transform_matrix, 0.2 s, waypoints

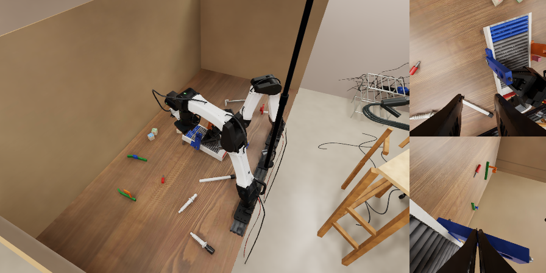R 332 53 105, 57 77 -29, -2 36 93, 3. L 378 128 232, 13 -22 -97, -36 -92 16, 36. Camera -65 832 1046, 31 -62 -72, -90 -44 0
right matrix: -0.824 -0.020 0.566 0.332 0.523 0.359 0.773 0.053 -0.218 0.933 -0.285 0.105; gripper: 0.003
left matrix: 0.924 -0.361 0.126 0.378 -0.328 -0.918 -0.221 0.128 0.195 0.163 -0.967 0.232; gripper: 0.036

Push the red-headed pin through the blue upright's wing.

right matrix: -0.793 -0.013 0.609 0.340 0.564 0.363 0.742 0.046 -0.231 0.932 -0.280 0.108
left matrix: 0.844 -0.532 0.068 0.399 -0.484 -0.810 -0.332 0.148 0.232 0.247 -0.941 0.213; gripper: 0.037
